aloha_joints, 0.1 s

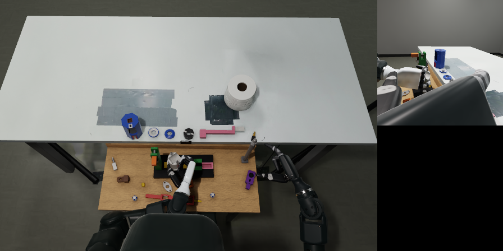R joints -10 -42 -7 -5 11 -5 23, 422 -280 198, 30 95 2, 95 -30 8, 97, tips -13 46 193, -3 161 188, -19 101 133, -40 110 125, -61 122 120. L joints -36 10 -67 0 141 -13 -58, 455 37 27, 56 63 -53, 65 -73 -18, 57, tips 62 79 160, 54 168 157, 50 112 118, 72 114 107, 94 120 97. Camera 77 -37 1145, 44 2 -90, 5 -100 0
[-0.628, 0.167, -1.164, -0.008, 2.459, -0.226, -1.006, 0.57, 0.062, 0.079, 0.160, 0.054, 0.168, 0.157, 0.050, 0.112, 0.118, 0.072, 0.114, 0.107, 0.094, 0.120, 0.097, -0.166, -0.725, -0.122, -0.094, 0.189, -0.089, 0.398, 1.00, -0.013, 0.046, 0.193, -0.003, 0.161, 0.188, -0.019, 0.101, 0.133, -0.040, 0.110, 0.125, -0.061, 0.122, 0.120]

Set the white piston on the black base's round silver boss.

[-0.637, 0.152, -1.163, 0.049, 2.465, -0.197, -0.993, 0.36, 0.062, 0.078, 0.160, 0.054, 0.168, 0.157, 0.050, 0.112, 0.118, 0.072, 0.114, 0.107, 0.094, 0.120, 0.097, -0.166, -0.725, -0.122, -0.094, 0.189, -0.089, 0.398, 1.00, -0.013, 0.046, 0.193, -0.003, 0.161, 0.188, -0.019, 0.101, 0.133, -0.040, 0.110, 0.125, -0.061, 0.122, 0.120]
